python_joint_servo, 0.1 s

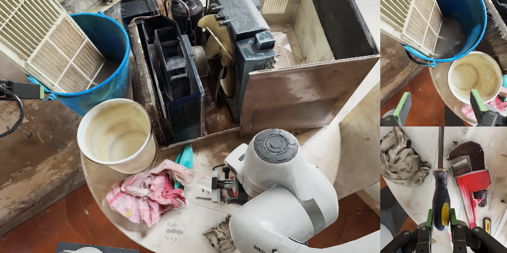R joints 37 -20 -2 -172 0 145 -57, 228 -148 94, -10 -6 -99, 99 7 -10, 28. L joints 6 -62 6 -160 1 127 11, 352 368 400, 48 1 -88, 2 -100 0, 91. Camera 100 -28 844, 41 9 -91, 10 -99 -6
right.servo_j([0.640, -0.353, -0.040, -3.010, -0.005, 2.536, -1.002])
right.gripper.move(0.028)
left.servo_j([0.104, -1.082, 0.108, -2.801, 0.021, 2.221, 0.187])
left.gripper.move(0.091)

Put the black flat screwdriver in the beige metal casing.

right.servo_j([0.600, -0.532, -0.061, -2.960, -0.034, 2.310, -1.037])
right.gripper.move(0.000)
